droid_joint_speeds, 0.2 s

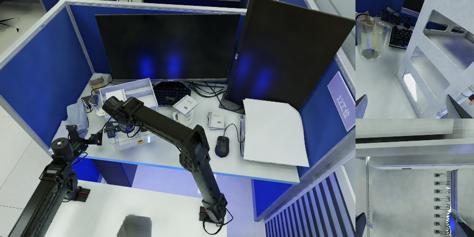R joints 65 113 112 -65 11 37, 229 102 185, 31 27 -91, 45 -89 -12, 88. L joints 1 2 3 -10 10 -18, 240 274 128, 96 -17 -22, -9 -93 36, 89. Camera -257 -193 929, 62 10 -78, 15 -99 0

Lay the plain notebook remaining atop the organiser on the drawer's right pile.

[0.01, 0.18, 0.81, -0.64, 0.00, 0.01, 0.00, 0.00, 0.00, 0.00, 0.00, 0.00, 0.00, 0.00]
